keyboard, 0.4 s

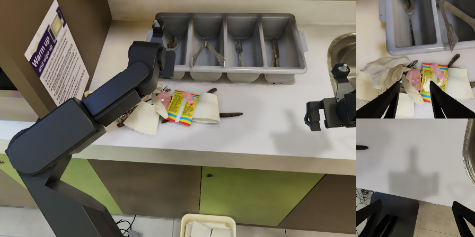R 344 607 405, -4 91 41, 100 1 9, 99. L -73 594 574, 9 83 55, 99 0 -17, 44. Camera 1650, -3 83 56, 100 4 0

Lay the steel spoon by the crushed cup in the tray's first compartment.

L> a33 r5 s85 i3 e14 l1 z48
